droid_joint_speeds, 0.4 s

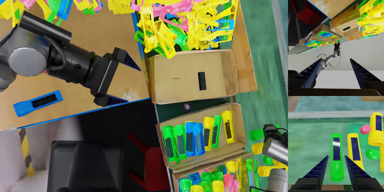R joints 9 -74 -2 -59 -55 42 -34, 196 -812 44, 17 -61 -77, -96 -28 0, 57. L joints -54 35 -29 -93 105 70 -23, 349 -96 250, -16 -87 -46, 94 -28 21, 97. Camera 297 27 853, 4 -26 -96, 7 -96 27

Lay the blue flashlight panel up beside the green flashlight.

[0.17, -0.11, -0.11, -0.16, -0.07, 0.07, 0.05, 0.06, 0.00, 0.00, 0.00, 0.00, 0.00, 0.00, 0.00, 0.05]
